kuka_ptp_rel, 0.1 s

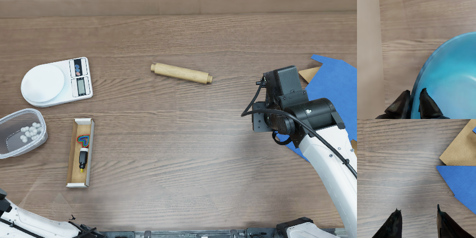R joints 15 77 67 -58 6 13, 300 -195 193, 40 0 -92, 0 -100 0, 29. L joints 60 119 114 -59 18 57, 297 655 203, 48 21 -85, 3 -97 -22, 7. Camera 26 22 900, 36 0 -93, -2 -100 -1

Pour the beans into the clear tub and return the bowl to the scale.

R: GRIP(29.6)
L: PTP_REL {A1 -1.54, A2 0.15, A3 -1.15, A4 1.28, A5 -0.20, A6 -3.28}
L: GRIP(0.0)
